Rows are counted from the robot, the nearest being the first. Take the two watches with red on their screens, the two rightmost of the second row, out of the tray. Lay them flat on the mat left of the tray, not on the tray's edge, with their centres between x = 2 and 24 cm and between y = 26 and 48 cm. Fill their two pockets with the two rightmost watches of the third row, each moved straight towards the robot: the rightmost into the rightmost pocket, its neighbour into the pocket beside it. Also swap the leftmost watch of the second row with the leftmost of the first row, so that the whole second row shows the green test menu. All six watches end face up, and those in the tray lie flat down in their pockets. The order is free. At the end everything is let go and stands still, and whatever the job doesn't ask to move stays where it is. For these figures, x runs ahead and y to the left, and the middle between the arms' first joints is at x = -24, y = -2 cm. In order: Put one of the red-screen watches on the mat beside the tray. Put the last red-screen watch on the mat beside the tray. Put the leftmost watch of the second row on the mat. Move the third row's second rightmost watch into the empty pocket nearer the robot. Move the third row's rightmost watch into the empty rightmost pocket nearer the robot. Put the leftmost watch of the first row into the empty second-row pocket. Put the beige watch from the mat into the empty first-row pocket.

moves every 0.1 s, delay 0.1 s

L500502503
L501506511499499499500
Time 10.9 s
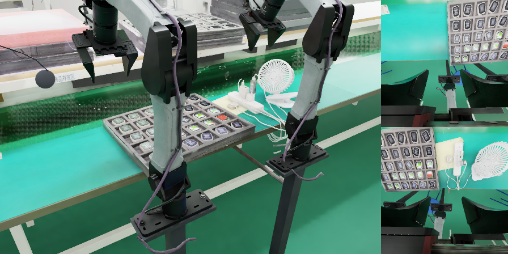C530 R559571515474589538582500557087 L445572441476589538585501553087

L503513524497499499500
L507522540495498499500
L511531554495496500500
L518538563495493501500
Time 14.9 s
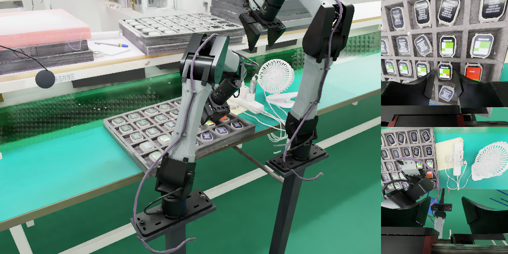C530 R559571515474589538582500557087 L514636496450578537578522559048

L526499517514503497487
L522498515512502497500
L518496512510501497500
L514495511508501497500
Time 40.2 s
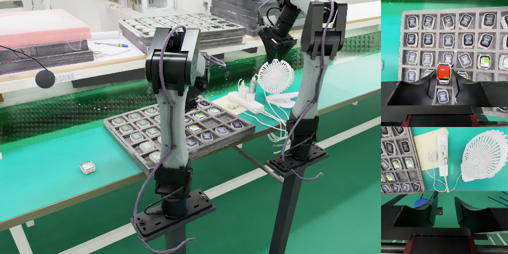C530 R577588529477591535583500555047 L484622483447564555577509564039

L463482491509503504490
L471481496509502504490
L473480498510503505490
L472481497510504505490
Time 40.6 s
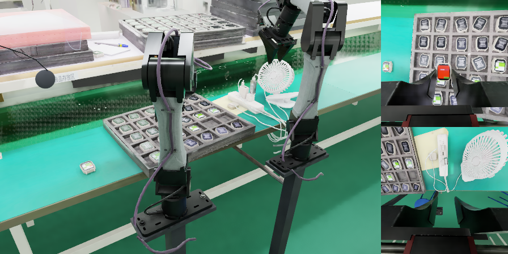C530 R577588529477591535583500555047 L473622477445563555576510564039

L464482492509503505490
L471480497510502505490
L473479499510504506490
L471480498510505506490
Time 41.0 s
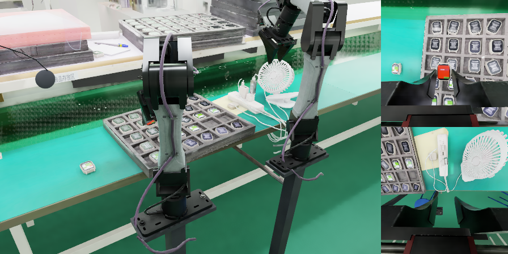C530 R577588529477591535583500555047 L463623472443562555575511565039

L463481493510504507490
L471479497510503507490
L473478500510505507490
L471478499510505508490
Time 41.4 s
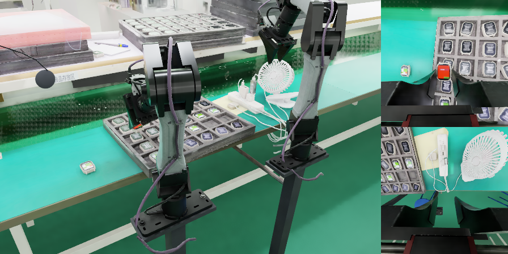C530 R577588529477591535583500555047 L453623467442561554575512566039

L462479494510504508490
L471479498510504508490
L472478500510506509490
L469477500510506510490
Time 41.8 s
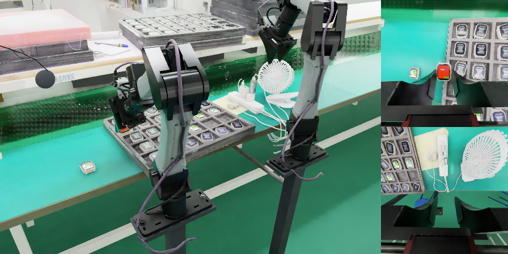C530 R577588529477591535583500555047 L443624461441560554574513567039

L461477495510505511490
L469476499510505511490
L475480502508506510490
L477485503507507509490
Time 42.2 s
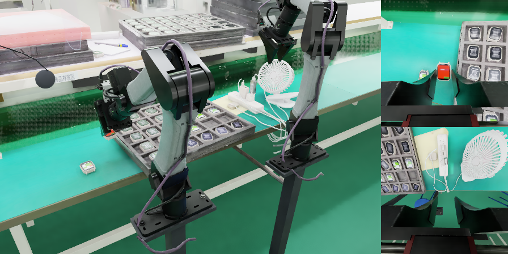C530 R577588529477591535583500555047 L433624456439558554573513567039

L480495503504506506490
L483504503502504504490
L491507507501505503490
L494499509503505505490
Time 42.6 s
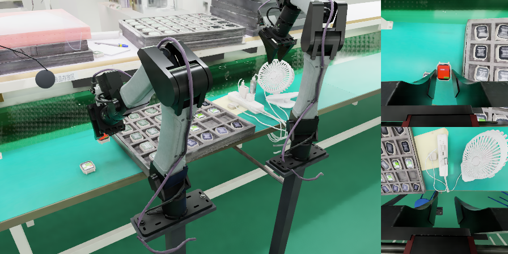C530 R577588529477591535583500555047 L428627454442560555575513565039

L493495509503504506490
L494495509503503506490
L494497508503502505490
L494496508503502505490
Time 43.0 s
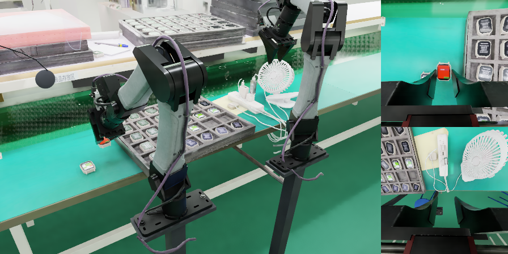C530 R577588529477591535583500555047 L428631454444563554576513564039

L494495508504502505490
L493496508503502505490
L493496508503502505490
L493493508504502506490
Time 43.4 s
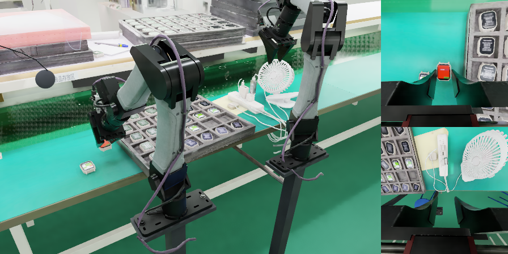C530 R577588529477591535583500555047 L429634454446566552576513563039

L493489509505502507490
L492487509506502507490
L493488509505502507490
L493488509505502507490
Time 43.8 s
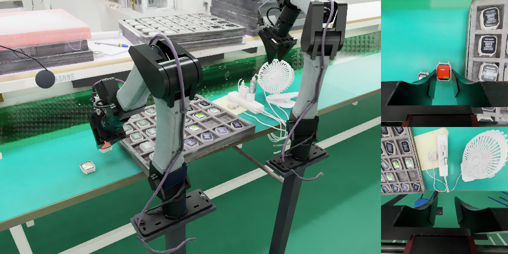C530 R577588529477591535583500555047 L429634454446566552577513563039

L493488508505502507490
L494489508505502506490
L495491506504501505490
L496491505503501503490
